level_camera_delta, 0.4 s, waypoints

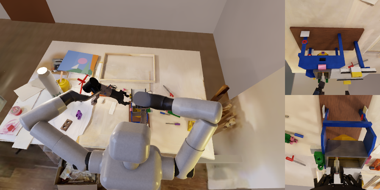R 25 965 573, 1 92 39, -100 3 -5, 11. L -73 923 605, 73 68 9, -11 -1 99, 48. Camera 1152, 2 82 57, 100 -3 0

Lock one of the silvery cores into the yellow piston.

R500507499500500500489 L500500500500500500499
